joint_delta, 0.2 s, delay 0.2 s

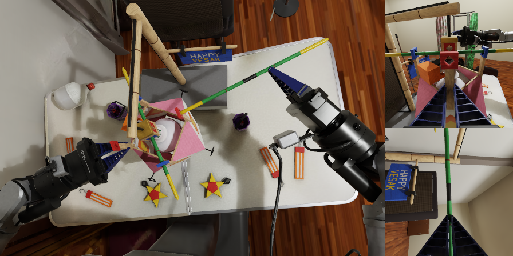R joints -3 -59 0 -91 12 -49 -113, 457 -275 415, 63 76 15, -16 -7 99, 7. L joints 11 60 -10 -130 -37 -28 7, 303 76 366, 42 -91 0, -91 -42 -1, 14. Camera 284 -201 903, 11 19 -98, 0 -98 -19

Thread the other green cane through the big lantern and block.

R513505498473502518495493 L500500500500500500500486
